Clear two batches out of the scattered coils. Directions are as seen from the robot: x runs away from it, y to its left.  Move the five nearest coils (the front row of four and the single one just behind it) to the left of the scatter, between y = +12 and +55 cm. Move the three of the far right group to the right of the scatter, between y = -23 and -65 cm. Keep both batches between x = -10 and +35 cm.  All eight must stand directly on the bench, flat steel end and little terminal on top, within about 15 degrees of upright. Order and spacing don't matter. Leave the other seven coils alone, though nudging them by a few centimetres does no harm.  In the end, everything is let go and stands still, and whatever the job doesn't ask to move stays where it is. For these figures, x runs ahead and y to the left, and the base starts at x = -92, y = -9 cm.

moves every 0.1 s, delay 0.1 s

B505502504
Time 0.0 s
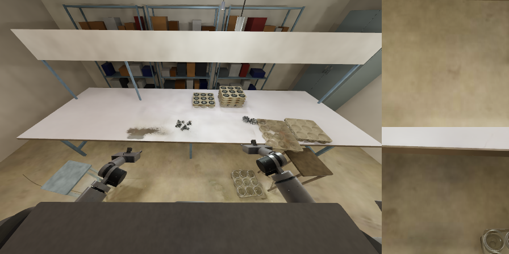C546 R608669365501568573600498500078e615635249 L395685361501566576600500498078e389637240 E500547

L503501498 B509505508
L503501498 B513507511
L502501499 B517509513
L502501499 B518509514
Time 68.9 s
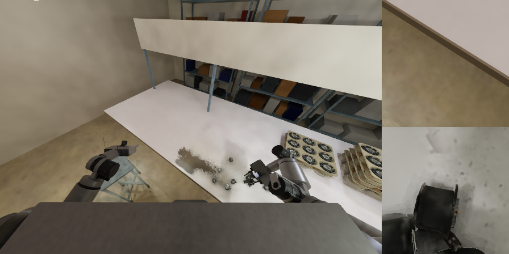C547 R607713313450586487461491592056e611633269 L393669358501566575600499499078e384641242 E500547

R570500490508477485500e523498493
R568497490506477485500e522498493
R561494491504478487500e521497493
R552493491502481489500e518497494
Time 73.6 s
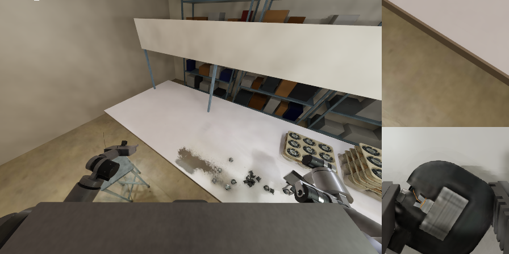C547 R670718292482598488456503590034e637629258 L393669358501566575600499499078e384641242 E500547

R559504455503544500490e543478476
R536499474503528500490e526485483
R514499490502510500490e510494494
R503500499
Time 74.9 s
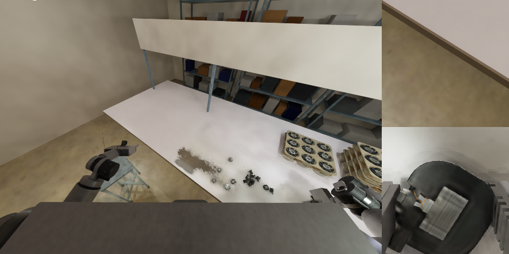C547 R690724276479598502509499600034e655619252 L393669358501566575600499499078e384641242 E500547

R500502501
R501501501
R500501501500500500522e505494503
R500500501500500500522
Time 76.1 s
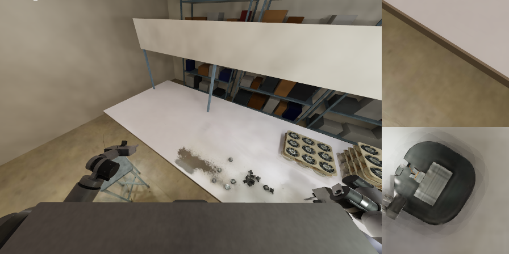C547 R692720276479598503509499600056e655619250 L393669358501566575600499499078e384641242 E500547

R503482499e495505501
R500496499e497502506
hold
hold
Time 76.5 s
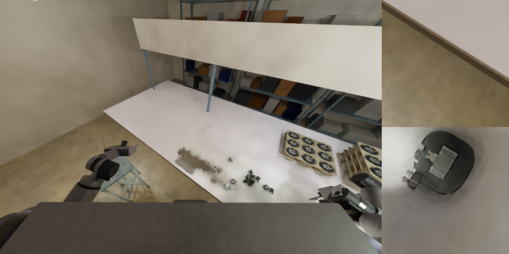C547 R694712275479598503509499600056e652622249 L393669358501566575600499499078e384641242 E500547

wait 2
R474503515503506507500e493505504
R417506544507518524500e476518510
R377500560508524536500e462525514
R398492547506518531500e465521510
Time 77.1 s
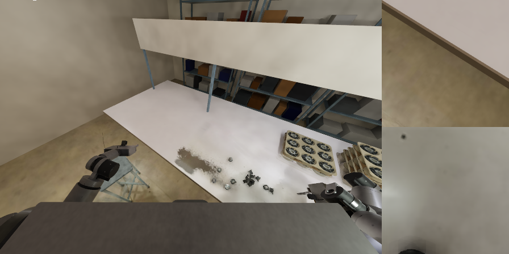C547 R679714283466593510522497598056e649625250 L393669358501566575600499499078e384641242 E500547

R455495519503507514500e483510504
R492499504
hold
hold
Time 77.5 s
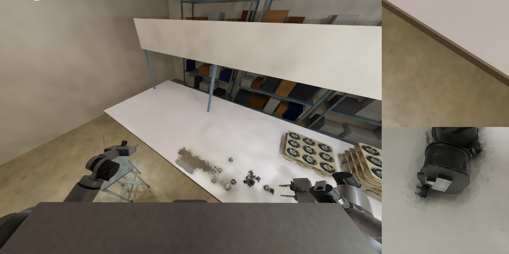C547 R653712296444580523538500593056e639631253 L393669358501566575600499499078e384641242 E500547

hold
R498505500500503499491
R496510500499506499491
R494512501499507500500
R495512501500508499500
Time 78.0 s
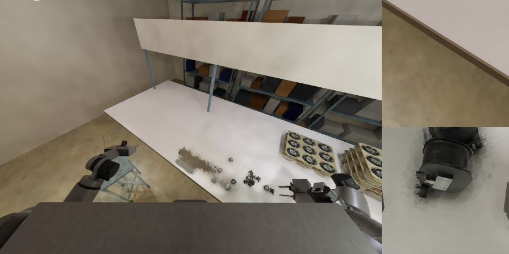C547 R652714296446580525543500590048e637632252 L393669358501566575600499499078e384641242 E500547

R496512501500508499500
R495512500499508499500e492507487
R496512501499508499500e492507485
R495512500500507499500
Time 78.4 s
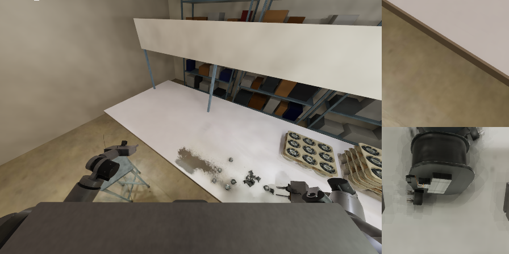C547 R650719296451581531554500584048e633635248 L393669358501566575600499499078e384641242 E500547

R495511502500504499500
R494511503
R496508503
R496505502
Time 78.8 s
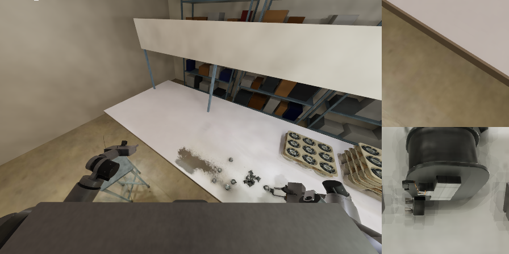C547 R649723297454582533558500582048e630637246 L393669358501566575600499499078e384641242 E500547

R498504501
R498503501e504499495
R499502501e504499495
R499502500
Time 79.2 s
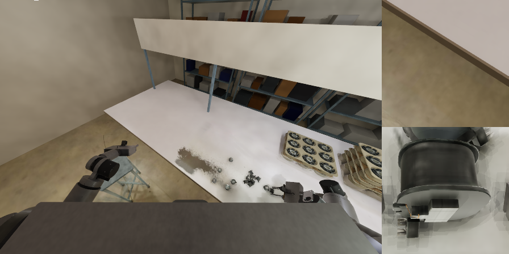C547 R647725298453582534558499582048e630637246 L393669358501566575600499499078e384641242 E500547

R500501500500501500460
R500501500500501500460
R500500500500500500468
R500500500500500500468
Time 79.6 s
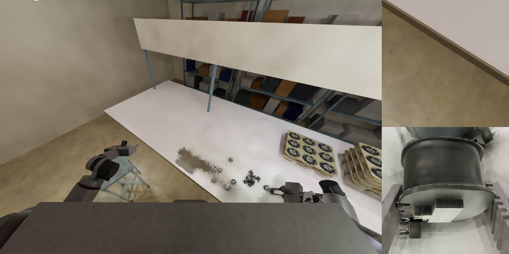C547 R647725298453582534558500582032e631637246 L393669358501566575600499499078e384641242 E500547

R500500500500500500468
R500490500
R500480500
R499473499
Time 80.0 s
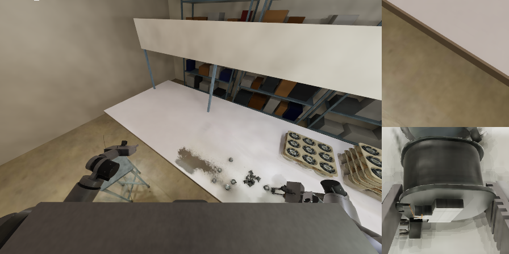C547 R648723298454582534559499581032e630637245 L393669358501566575600499499078e384641242 E500547

R499468499
R498481499
R498495500
hold
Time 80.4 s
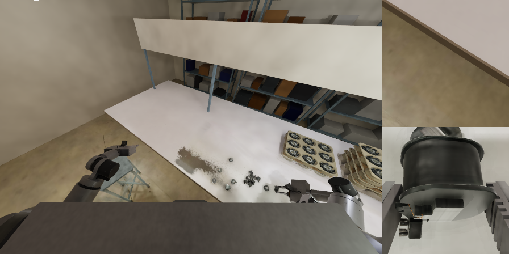C547 R648713298454582534559499581032e627638244 L393669358501566575600499499078e384641242 E500547

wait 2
Re501500500
R501500501501499500490e502500499
R503501502503497499490e503499498
R503501503505495497490e502500497
R504501504507494496490e503500495
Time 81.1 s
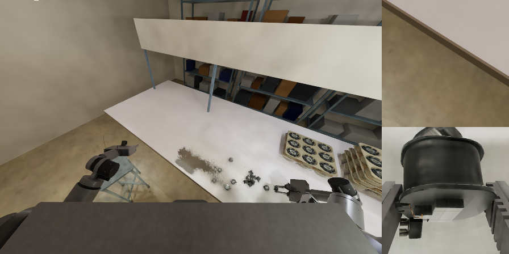C547 R647713298453581534557498582032e627638243 L393669358501566575600499499078e384641242 E500547

R505501505508494496490e504499494
R507501506509493495490e505499494
R507501506510491494490e506499493
R508501506511490493490e507498492
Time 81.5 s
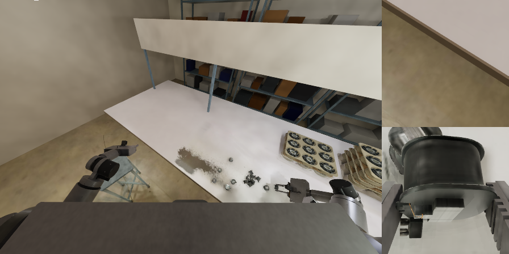C547 R650713301455580540546482587032e629638241 L393669358501566575600499499078e384641242 E500547

R510501507512490492490e507498491
R510501507512490491490e507498490
R511501506512490490490e507498489
R512501505513490489490e508497489
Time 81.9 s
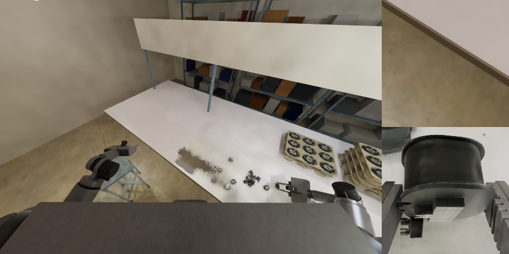C547 R653714304459578548528461588032e632637237 L393669358501566575600499499078e384641242 E500547

R514501505513490488490e508497490
R515501504513489488490e509496490
R516501503512490487490e510495490
R518500502512491486490e509495488
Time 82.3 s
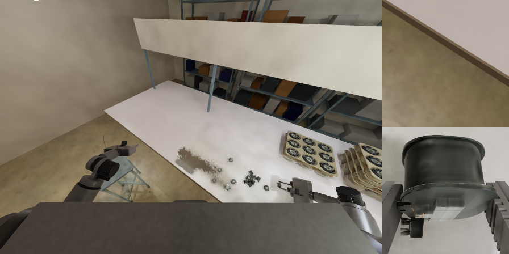C547 R659714306464574556505441581032e635635233 L393669358501566575600499499078e384641242 E500547

R519501501511490485490e510495489
R521501500510491484490e510494489
R522501498510492483490e509494488
R523502495509492483490e509494489
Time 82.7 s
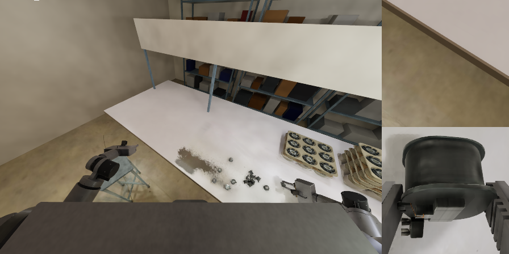C547 R666714307471572563482431570032e638634229 L393669358501566575600499499078e384641242 E500547

R525503494507492483490e510493491
R526503493506493482490e510493490
R527502491505494482490e509493489
R528503488504494482490e509493490
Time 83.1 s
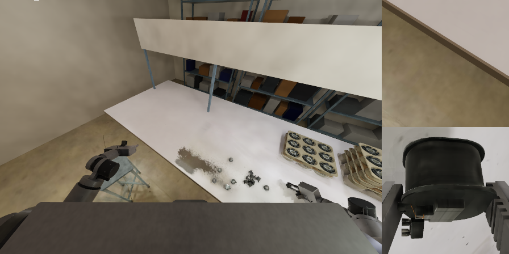C547 R677715304484570569452433557032e642631224 L393669358501566575600499499078e384641242 E500547

R529503487502495482490e509493491
R529503486501496483490e508493491
R528503484500495483490e508493492
R528503483499496483490e507493492
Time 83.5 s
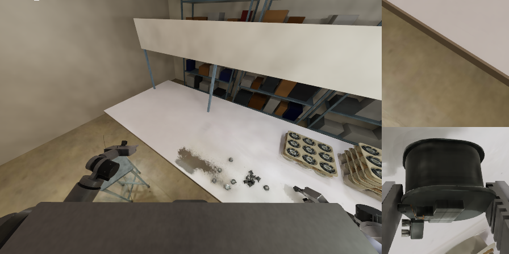C547 R687716300495570571433445550032e645628221 L393669358501566575600499499078e384641242 E500547

R528503482498496483490e507493492
R527502481498496485490e507493493
R526502481497497486490e506493494
R524501482497498487490e505494494
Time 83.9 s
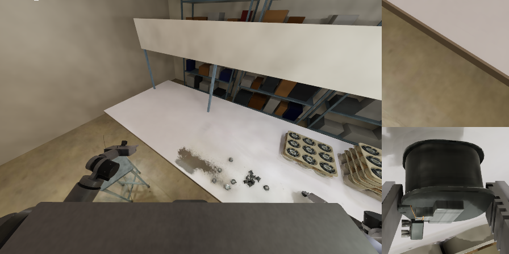C547 R700718292509572569417467545032e648625217 L393669358501566575600499499078e384641242 E500547

R522501483496497488490e505494494
R520501484496498489490e505495496
R517501485496498490490e504495496
R514501486497498492490e503496497
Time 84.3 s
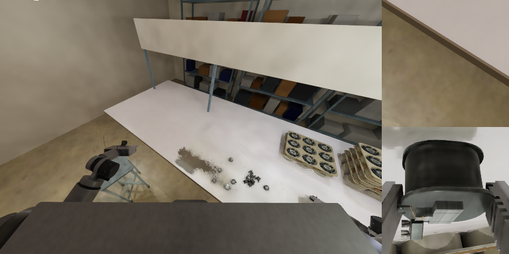C547 R708718285519573566411484543032e650623215 L393669358501566575600499499078e384641242 E500547

R512500489497499494490e503497498
R509500492498500496490e502498499
R505501495e501499500
R503500498e501500501
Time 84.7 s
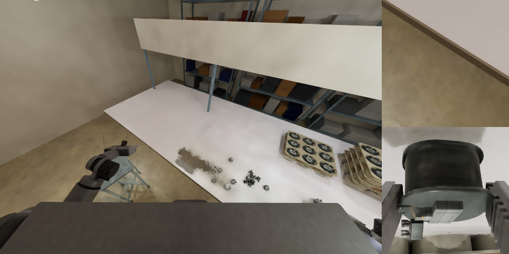C547 R712718282524573564409493542032e651622214 L393669358501566575600499499078e384641242 E500547

R502500499
hold
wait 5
R500503500
R500505500
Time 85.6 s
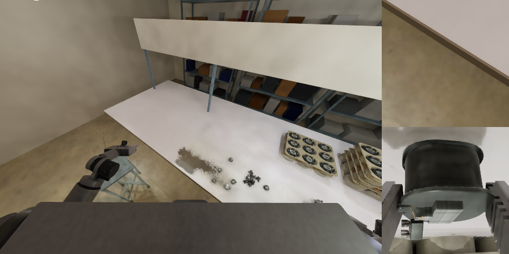C547 R713719280524574563410494542032e651622215 L393669358501566575600499499078e384641242 E500547

R500506500
R500507500
R500506501
R500505501
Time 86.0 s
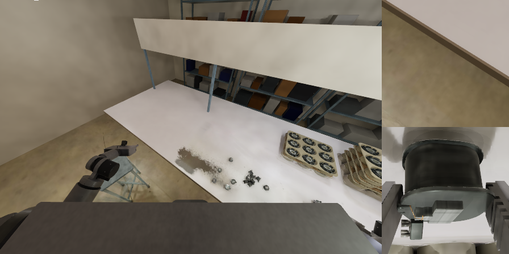C547 R713722280524574563410494542032e651623218 L393669358501566575600499499078e384641242 E500547

R500504500
R500504501
R500503500
R501501501
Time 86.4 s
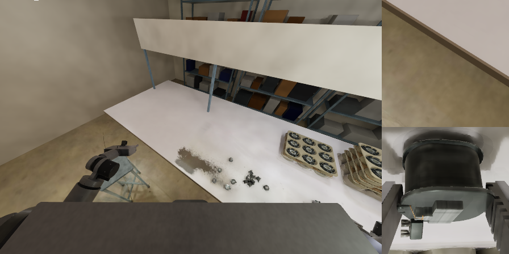C547 R713724280524574563410494542032e652623221 L393669358501566575600499499078e384641242 E500547

R501501500500500500524
R500500500500500500524
R500500500500500500517
hold
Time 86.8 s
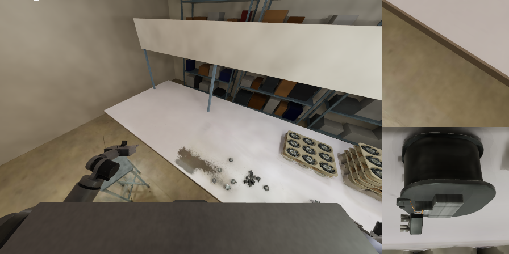C547 R713724281525573563410494542056e652623222 L393669358501566575600499499078e384641242 E500547

hold
hold
R497493494
R495485488
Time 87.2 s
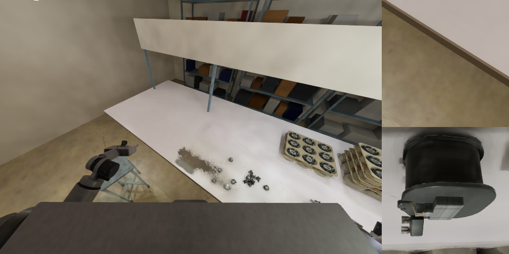C547 R713723281525573564410494542056e653622220 L393669358501566575600499499078e384641242 E500547

R491481479492499503500
R490478475485498506500
R490481478489489502500
R495485482496481498500
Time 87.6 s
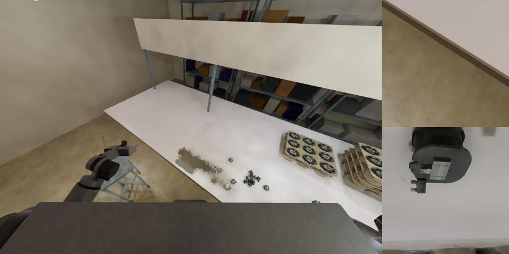C547 R710715275520580556411492544056e655613206 L393669358501566575600499499078e384641242 E500547

R496486487500482500500
R495485489500482500500
R497491494500490500500
R500498499
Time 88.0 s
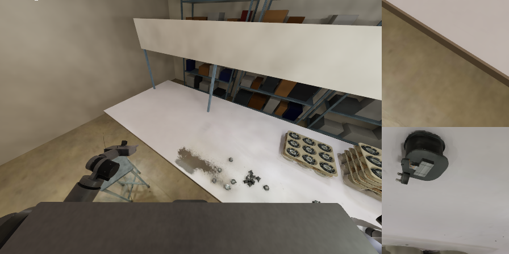C547 R708709268505582557401496515056e658609203 L393669358501566575600499499078e384641242 E500547

hold
hold
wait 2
R489503508500495500500e499503503
R459511527499480501500e498510514
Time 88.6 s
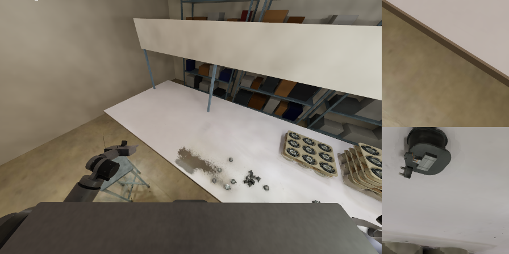C547 R708708268504582557401496514056e658610205 L393669358501566575600499499078e384641242 E500547

R426517546498463502500e497518529
R404516556499450501500e495523542
R399509555501442499500e494522551
R409501546502441498500e493517556
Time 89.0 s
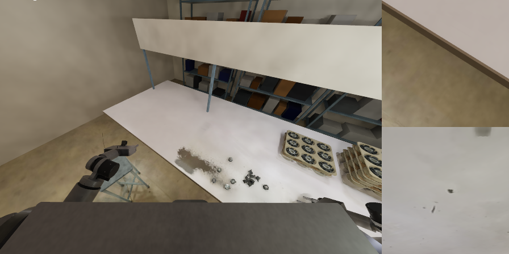C547 R681714284476583551406494466056e657615215 L393669358501566575600499499078e384641242 E500547

R429494534502447496500e493511553
R453491524502457495500e494506543
R476494514501474496500e496502528
R492497506500491498500e499500511
